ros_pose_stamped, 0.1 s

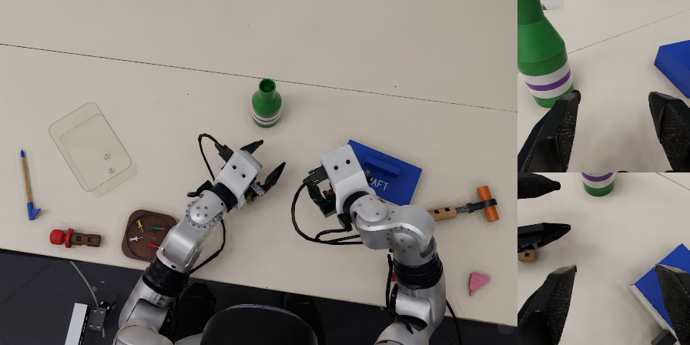R 325 -76 107, 57 40 -71, 58 -82 1, 60. L 355 25 70, 78 -56 -29, -59 -81 -1, 51. Camera 88 7 970, 25 3 -97, 14 -99 0
right_pose: {position: {x: 0.3249, y: -0.0757, z: 0.1067}, orientation: {x: -0.882, y: -0.281, z: -0.361, w: 0.112}}
right_gripper: {position: 0.0600}
left_pose: {position: {x: 0.3551, y: 0.0245, z: 0.0699}, orientation: {x: 0.763, y: -0.249, z: 0.568, w: 0.181}}
left_gripper: {position: 0.0514}

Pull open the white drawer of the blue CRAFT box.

right_pose: {position: {x: 0.3436, y: -0.0974, z: 0.1308}, orientation: {x: -0.899, y: -0.226, z: -0.355, w: 0.123}}
right_gripper: {position: 0.0660}
left_pose: {position: {x: 0.3283, y: -0.0078, z: 0.0672}, orientation: {x: 0.771, y: -0.293, z: 0.529, w: 0.198}}
left_gripper: {position: 0.0393}
